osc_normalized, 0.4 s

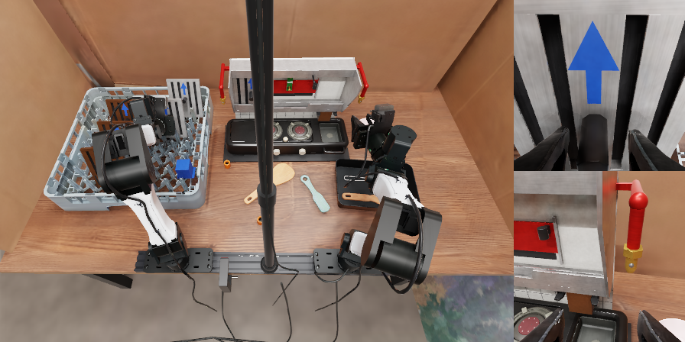R 372 -292 248, 97 18 -14, 18 -98 -1, 42. L 476 350 114, 78 -1 -62, 0 -100 1, 37. Camera -196 12 880, 52 1 -86, 1 -100 -1

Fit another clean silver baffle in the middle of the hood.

[-0.001, -0.001, 0.000, 0.000, 0.000, 0.000, 0.04, -0.001, 0.002, -0.003, 0.000, 0.000, 0.000, 0.18]
